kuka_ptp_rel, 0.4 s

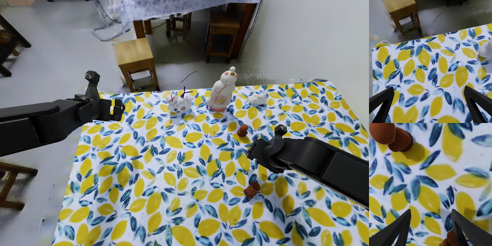R joints -17 45 55 -114 -103 -71 16, 405 -224 64, 25 11 -96, -44 -87 -22, 57. L joints 48 -58 -86 108 81 42 -16, 551 287 161, 66 -10 -74, -15 -99 1, 96. Torso joints 29. Base. Camera 217 26 622, 50 0 -86, 1 -100 0

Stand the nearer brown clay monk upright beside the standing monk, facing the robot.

R: PTP_REL {A1 0.45, A2 0.63, A3 -6.40, A4 0.12, A5 -9.99, A6 -5.41, A7 8.26}
R: GRIP(56.3)
L: GRIP(96.9)
